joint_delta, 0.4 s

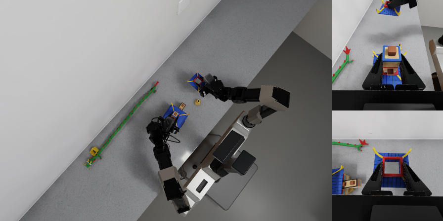R joints 24 86 -51 -11 -27 10, 392 -244 240, 87 -3 -50, -4 -100 1, 41. L joints -31 111 -83 1 -47 26, 364 -4 242, 13 -93 -35, -99 -14 1, 31. Camera 294 142 1303, 11 -12 -99, -75 -67 0

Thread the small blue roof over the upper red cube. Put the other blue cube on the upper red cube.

R500500500500500500459 L498498502500505500514
